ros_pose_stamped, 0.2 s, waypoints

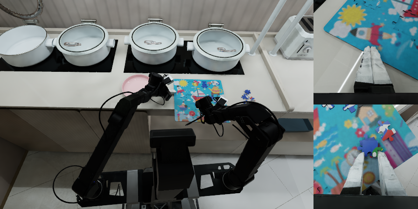R 319 -301 21, 51 -43 -74, -66 -75 -2, 24. L 489 -102 15, 36 -79 -50, -91 -41 -1, 0. Camera -113 44 809, 54 -4 -84, -6 -100 0
right_pose: {position: {x: 0.3187, y: -0.3007, z: 0.0208}, orientation: {x: 0.872, y: -0.332, z: 0.340, w: 0.120}}
right_gripper: {position: 0.0243}
left_pose: {position: {x: 0.4892, y: -0.1018, z: 0.0145}, orientation: {x: 0.726, y: -0.473, z: 0.420, w: 0.269}}
left_gripper: {position: 0.0000}

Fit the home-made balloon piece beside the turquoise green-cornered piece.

right_pose: {position: {x: 0.3179, y: -0.3012, z: 0.0364}, orientation: {x: 0.874, y: -0.331, z: 0.335, w: 0.122}}
right_gripper: {position: 0.0193}
left_pose: {position: {x: 0.4893, y: -0.1019, z: 0.0145}, orientation: {x: 0.726, y: -0.473, z: 0.420, w: 0.269}}
